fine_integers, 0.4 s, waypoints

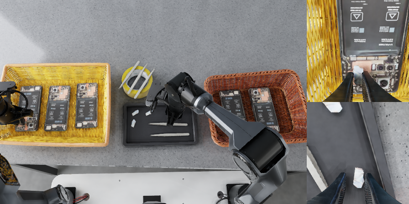R 279 -84 16, -2 -1 -100, 94 -35 -1, 22. L 252 430 42, -1 -1 -100, 3 -100 1, 11. Camera -1 4 861, 35 -2 -94, -2 -100 1
27917,-8352,1647,-25781,-17881,311,2176,25237,42967,4161,31300,433,-231,1079

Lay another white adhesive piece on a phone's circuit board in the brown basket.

27931,-8398,1538,-25787,-17901,296,564,25233,42961,4107,31300,434,-227,2116
